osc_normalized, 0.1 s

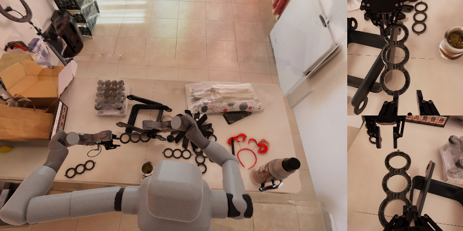R 367 185 167, 0 78 -63, 98 11 14, 8. L 298 329 182, 18 -65 -74, -98 -12 -13, 31. Camera -19 -2 1242, 42 2 -91, 5 -100 0

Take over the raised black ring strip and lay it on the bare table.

[0.000, 0.000, 0.000, 0.000, 0.000, 0.000, 1.00, 0.002, -0.036, -0.013, 0.004, 0.000, 0.005, 0.08]
